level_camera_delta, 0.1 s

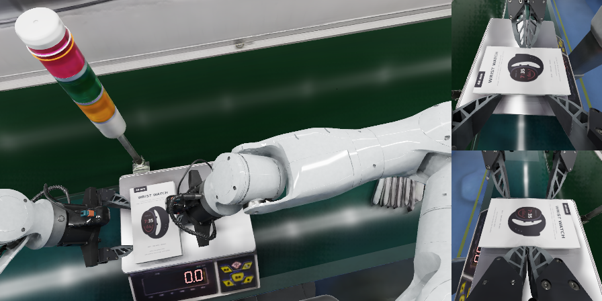R -97 653 138, -55 83 -6, -16 -3 99, 0. L -210 657 119, 55 82 12, 18 3 -98, 79. Camera 782, 0 91 42, 100 0 0

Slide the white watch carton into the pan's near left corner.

R484498492500499501500 L494497492501501498500
